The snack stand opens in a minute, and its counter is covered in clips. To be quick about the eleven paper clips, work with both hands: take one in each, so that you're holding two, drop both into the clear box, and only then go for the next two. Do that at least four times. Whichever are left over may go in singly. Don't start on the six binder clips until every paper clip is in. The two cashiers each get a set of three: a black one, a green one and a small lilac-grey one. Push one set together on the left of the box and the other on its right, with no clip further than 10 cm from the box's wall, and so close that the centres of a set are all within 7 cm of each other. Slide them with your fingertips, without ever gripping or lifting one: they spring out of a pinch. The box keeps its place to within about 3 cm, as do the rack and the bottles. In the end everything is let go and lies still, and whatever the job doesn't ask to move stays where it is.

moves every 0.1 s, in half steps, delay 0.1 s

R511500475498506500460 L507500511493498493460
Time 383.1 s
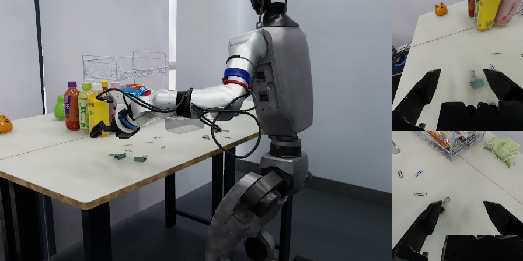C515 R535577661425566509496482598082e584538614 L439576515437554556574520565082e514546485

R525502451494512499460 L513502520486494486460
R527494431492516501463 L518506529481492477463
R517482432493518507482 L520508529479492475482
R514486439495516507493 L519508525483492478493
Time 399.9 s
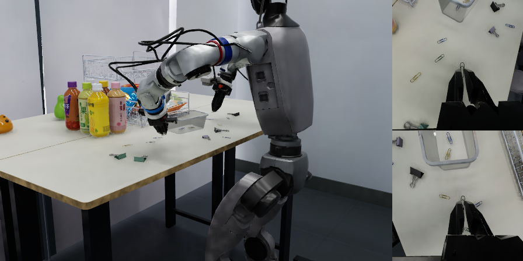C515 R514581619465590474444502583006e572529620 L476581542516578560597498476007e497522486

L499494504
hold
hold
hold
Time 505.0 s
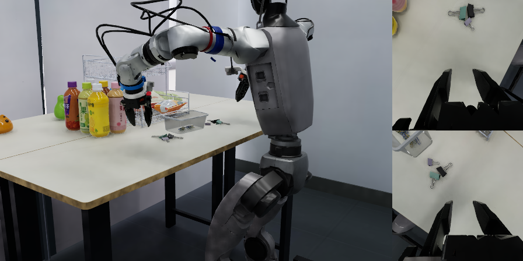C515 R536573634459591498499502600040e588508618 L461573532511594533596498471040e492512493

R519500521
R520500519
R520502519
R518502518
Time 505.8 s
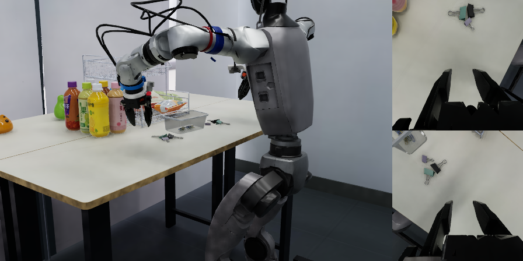C515 R539572638458591498499502600040e589508618 L461573532511594533596498471040e492512493

R510504503
R510504503
R508504503
R506502503
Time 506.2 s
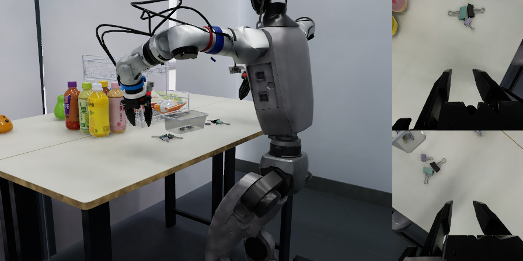C515 R540573639459591498499502600040e589507618 L461573532511594533596498471040e492512493

hold
hold
hold
hold
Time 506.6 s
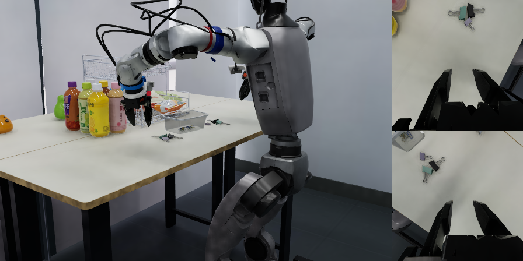C515 R540573639459591498500502600040e589507617 L461573532511594533596498471040e492512493

hold
hold
hold
hold
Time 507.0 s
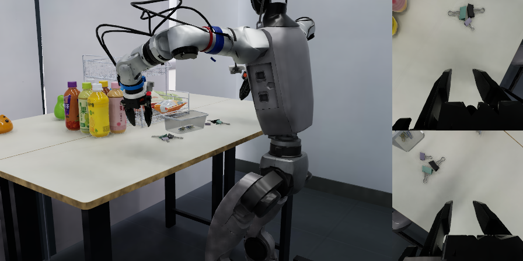C515 R540573639459591498500502600040e589507617 L461573532511594533596498471040e492512493

hold
hold
hold
hold
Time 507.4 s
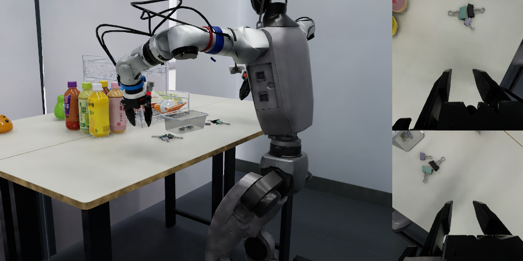C515 R540573639459591498500502600040e589507617 L461573532511594533596498471040e492512493

hold
hold
hold
hold
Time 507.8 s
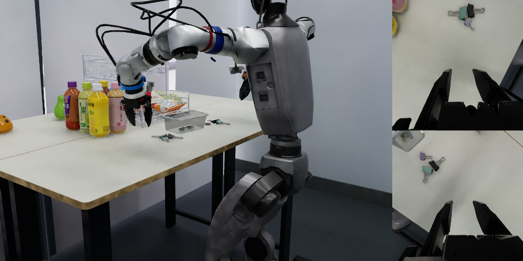C515 R540573639459591498500502600040e589507617 L461573532511594533596498471040e492512493

done
